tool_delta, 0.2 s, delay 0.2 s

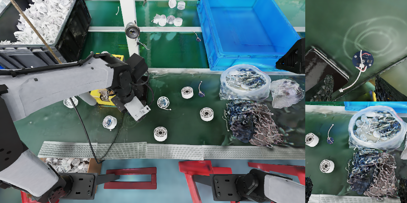R 348 246 223, -2 88 48, 100 1 1, 94. L -96 512 239, 3 100 4, -74 5 -67, 47. Camera 565, -1 89 45, 100 1 0

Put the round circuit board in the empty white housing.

L498511511494501500499
